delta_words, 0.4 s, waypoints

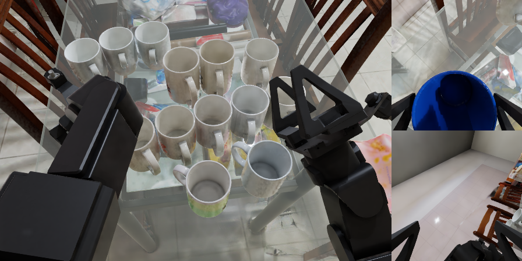R 113 285 247, -49 -49 71, 1 82 57, 100. L -225 493 316, -37 88 30, 62 0 79, 99. Camera 578, -2 85 52, 100 2 0

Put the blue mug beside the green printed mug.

R right 0 close 1 L away 1 tipaway 0 close 54
